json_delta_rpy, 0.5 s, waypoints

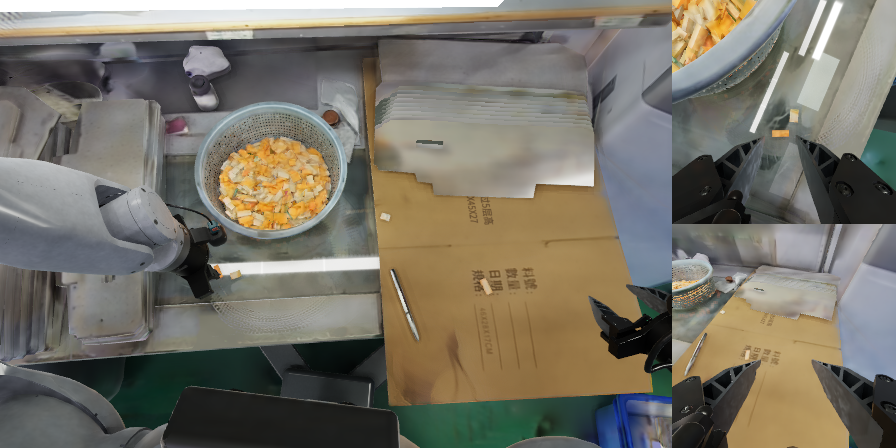R 254 -407 170, 66 26 -71, 38 -93 1, 59. L 261 219 44, 9 -15 -99, -84 -54 0, 36. Camera 95 -22 824, 33 4 -94, 11 -99 0

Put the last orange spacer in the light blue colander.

{"right": {"position": {"x": 0.0, "y": -0.1, "z": 0.1}, "rotation": {"roll": -0.1, "pitch": 0.0, "yaw": 0.0}, "grip": 0.73}, "left": {"position": {"x": 0.8, "y": -1.4, "z": -32.4}, "rotation": {"roll": 0.0, "pitch": -0.2, "yaw": -0.1}, "grip": 0.45}}
